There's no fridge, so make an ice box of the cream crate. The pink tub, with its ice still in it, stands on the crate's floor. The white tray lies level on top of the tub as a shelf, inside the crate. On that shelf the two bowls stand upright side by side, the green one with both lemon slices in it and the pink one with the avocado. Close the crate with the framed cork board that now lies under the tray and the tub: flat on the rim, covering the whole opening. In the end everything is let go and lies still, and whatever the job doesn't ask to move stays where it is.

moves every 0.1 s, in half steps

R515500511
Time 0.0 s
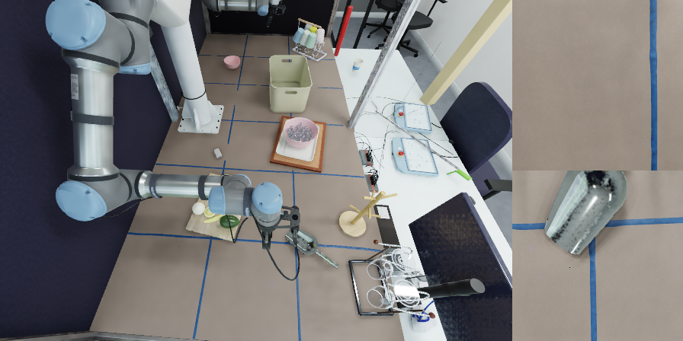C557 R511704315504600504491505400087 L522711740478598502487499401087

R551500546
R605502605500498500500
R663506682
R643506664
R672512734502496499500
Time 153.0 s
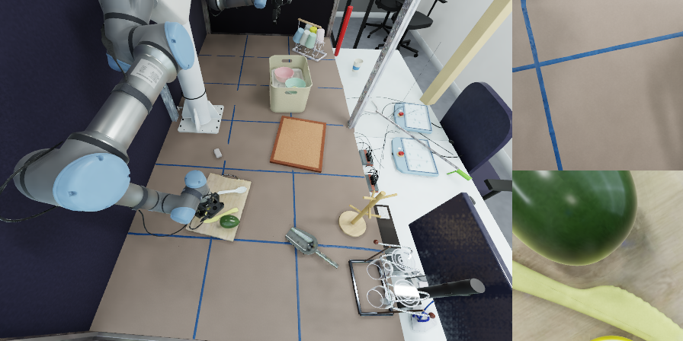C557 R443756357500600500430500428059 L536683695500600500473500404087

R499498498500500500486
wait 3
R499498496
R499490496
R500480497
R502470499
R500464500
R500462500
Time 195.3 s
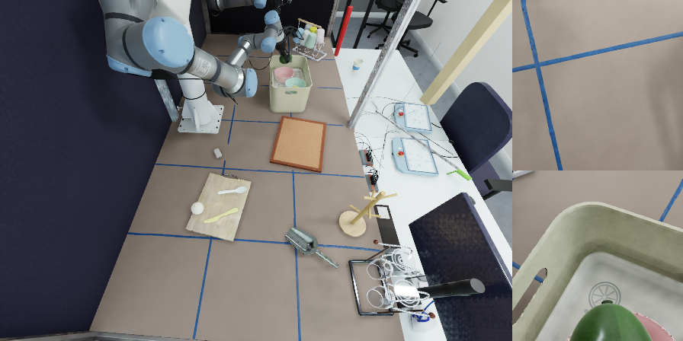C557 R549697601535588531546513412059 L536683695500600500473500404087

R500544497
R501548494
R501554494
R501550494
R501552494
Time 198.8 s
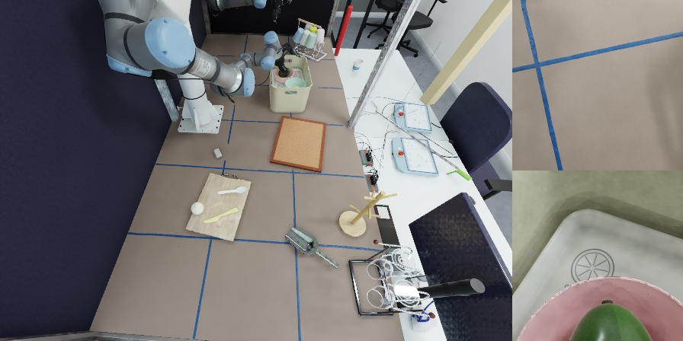C557 R549722600535588531546512412059 L536683695500600500473500404087

hold
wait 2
R500500500500500500516
R500500500500500500516
R500500500500500500516
R500500500500500500516
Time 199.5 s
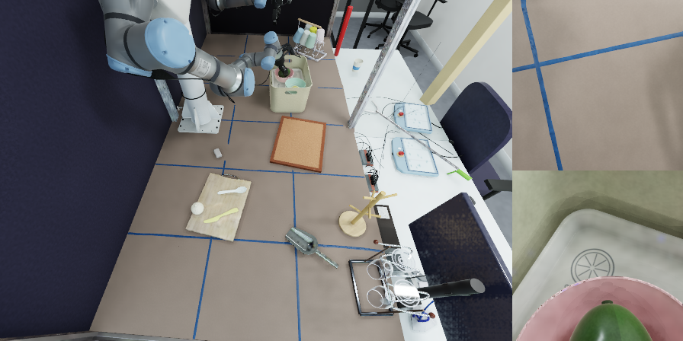C557 R549722600535588531546512412067 L536683695500600500473500404087

R500500500500500500515
hold
hold
hold
hold
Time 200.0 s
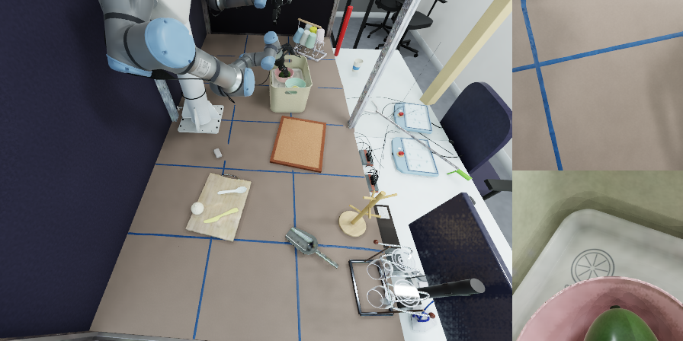C557 R549722600535588531546512412075 L536683695500600500473500404087

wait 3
R500488500
R500476500
R500464500
R502466499
R503464495498500501513
R506464492497500500513
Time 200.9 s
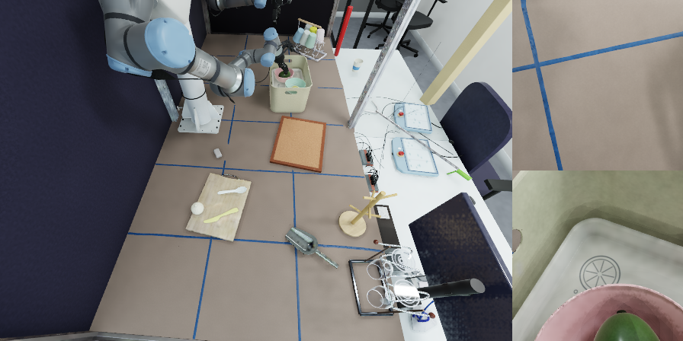C557 R549717602535588531546513412075 L536683695500600500473500404087

R506460492497500500513
R505466493499500498513
R505464493
R504462492
R505458491
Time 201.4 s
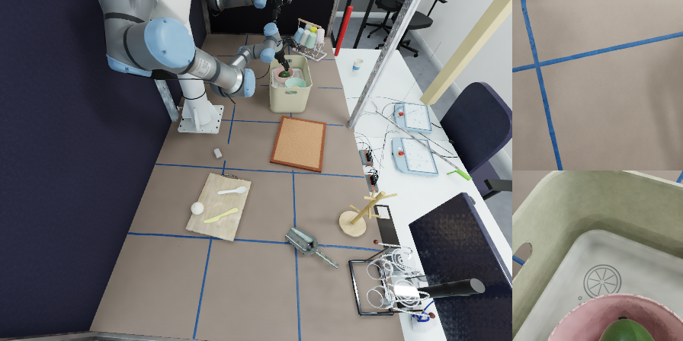C557 R549711602536588531546512412087 L536683695500600500473500404087

R505464491
R506462492
R505462493
R505460493
R505464493
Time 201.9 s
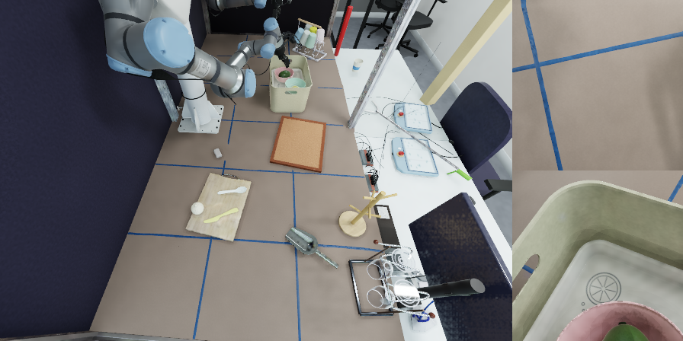C557 R549705601536588531546512412087 L536683695500600500473500404087

R505474493
R505484493
R505492493
R505496493
R503500495
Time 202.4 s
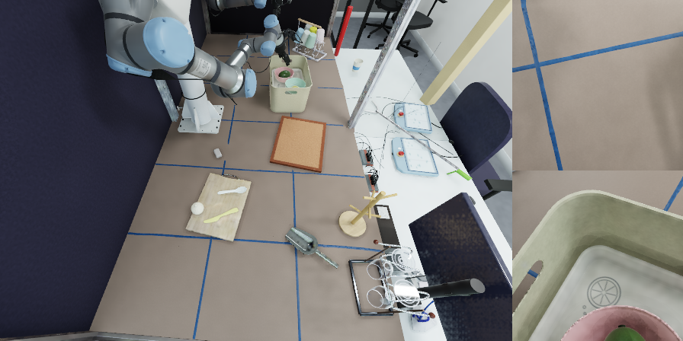C557 R549701601536588531546512412087 L536683695500600500473500404087

R503502495
R502504496
R502504499
hold
hold
hold
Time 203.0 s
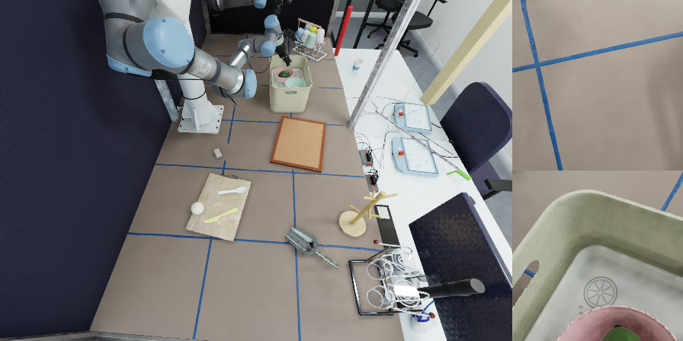C557 R550702600536588531546512412087 L536683695500600500473500404087

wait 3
R498496501
R497496503
R498496501
R501498494
R505502468500502503500
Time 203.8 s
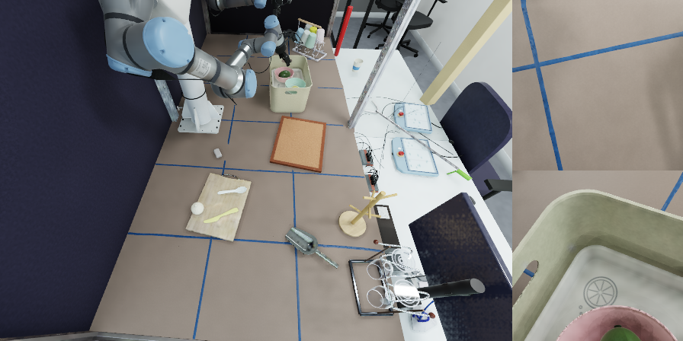C557 R549702600536588531546512412087 L536683695500600500473500404087

R511508429498506504500
R519518378496510508500
R523518333495514509500
R520516294495516512500
R512510267495518512500
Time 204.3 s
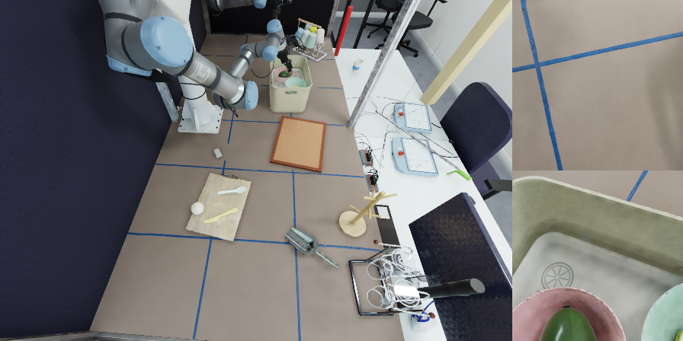C557 R552703583534590528541512410087 L536683695500600500473500404087

R503502252495518512500
R493494249495520512500
R483488265496518511500
R478484295496516511500
R480486343498512507500
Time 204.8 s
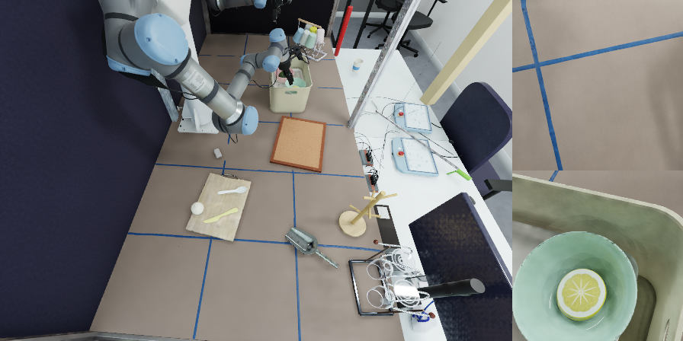C557 R551702548531592523532513406087 L536683695500600500473500404087

R485490393498508504500
R491496435500506503500
R496498464
R499502480
R501502489
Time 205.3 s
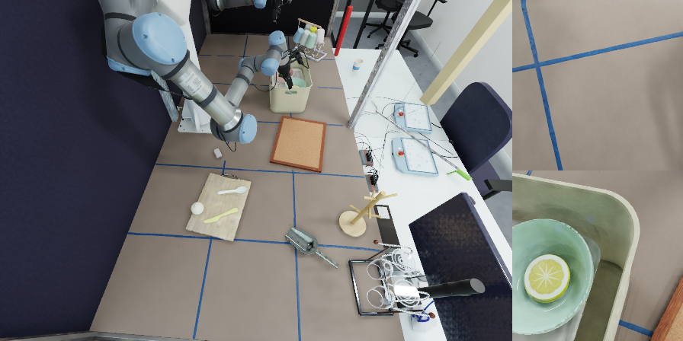C557 R549701538530593522530513405087 L536683695500600500473500404087

R501502492
R502502493
R502502496
hold
hold
